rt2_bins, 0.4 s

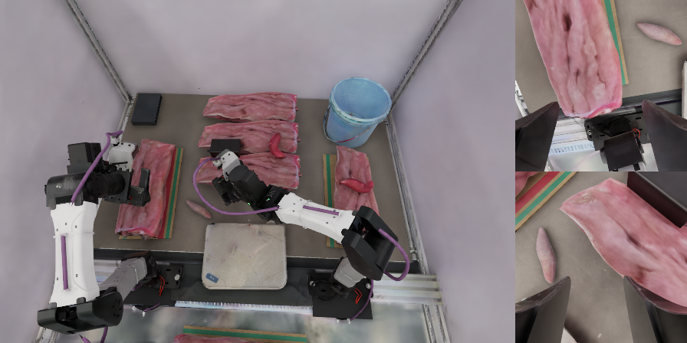R 271 67 148, 59 61 -53, 71 -70 -2, 57. L 192 327 231, 49 -8 -87, -16 -99 0, 91. Camera -110 -48 968, 47 2 -88, 4 -100 0

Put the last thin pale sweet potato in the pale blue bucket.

0 94 175 81 126 126 162 94 128 128 128 128 128 128 2
